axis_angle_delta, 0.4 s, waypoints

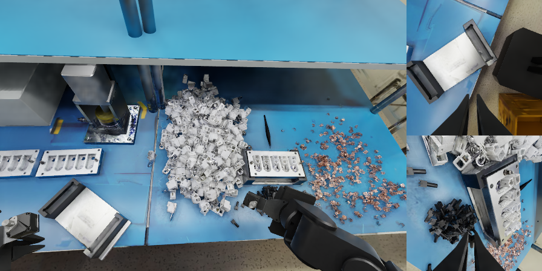R 522 -299 80, 56 -13 -82, 75 -34 56, 7. L 452 205 133, 11 -32 -94, -94 -34 0, 9. Camera 432 -68 553, 50 -10 -86, -7 -99 8

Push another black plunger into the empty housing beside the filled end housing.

right position: 2.0 -0.9 1.7; rotation: 0.56 -0.61 -0.56 17.4; gripper: 0.2
left position: 0.0 0.0 0.0; rotation: 0.65 0.02 0.76 0.1
